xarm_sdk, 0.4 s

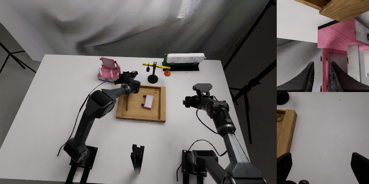R 269 -280 214, 58 5 -81, 6 -100 -2, 84. L 502 131 97, 73 46 -50, -53 85 0, 22. Camera -119 -6 930, 51 2 -86, 5 -100 0
right.set_servo_cartesian([268.9, -280.4, 213.8, -178.7, -35.6, 2.7])
right.set_gripper_position(717)
left.set_servo_cartesian([501.6, 131.3, 96.5, 180.0, 60.0, -148.0])
left.set_gripper_position(186)

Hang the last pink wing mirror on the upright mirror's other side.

right.set_servo_cartesian([274.9, -269.2, 209.9, -179.8, -34.5, 6.6])
right.set_gripper_position(785)
left.set_servo_cartesian([482.6, 128.3, 110.8, 185.5, 58.6, -140.2])
left.set_gripper_position(192)
